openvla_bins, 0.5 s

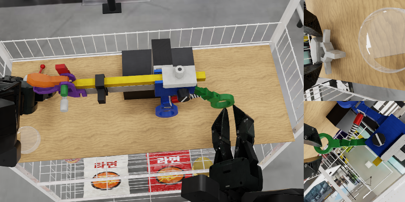R 160 23 717, 6 -85 53, 70 -34 -63, 19. L -280 -45 844, -5 -26 96, -99 -13 -8, 53. Camera 774, 0 -43 -90

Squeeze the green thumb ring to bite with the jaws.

128 128 128 128 128 128 49 129 130 113 128 128 129 34
